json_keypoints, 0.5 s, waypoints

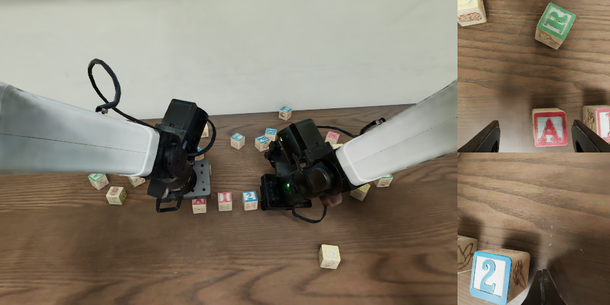R 382 -63 20, 44 37 -82, 19 -93 -32, 0. L 389 99 66, 52 -7 -85, -3 -100 6, 52. Camera -1 43 491, 76 -5 -65, -8 -100 -1
{"right": {"points": [328.8, -108.2, 117.4, 380.0, -54.1, 22.8, 383.7, -72.6, 16.3]}, "left": {"points": [326.8, 107.2, 167.7, 388.2, 63.2, 67.8, 390.2, 134.7, 63.2]}}

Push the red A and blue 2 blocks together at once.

{"left": {"points": [330.6, 157.7, 142.5, 381.5, 94.8, 50.0, 390.3, 145.9, 35.6]}}
